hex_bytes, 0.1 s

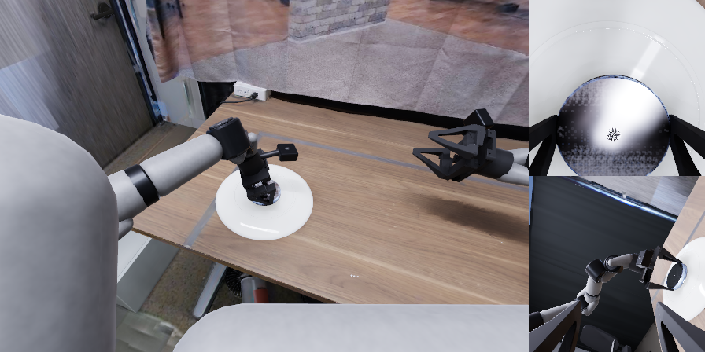R 321 329 404, -93 -8 35, 4 94 34, 60. L 1 507 445, 34 94 4, 20 -2 -98, 84. Base. Camera 544, 0 72 70, 100 0 0

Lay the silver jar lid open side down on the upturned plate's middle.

80080080080080080054B805800800800800800000800800800
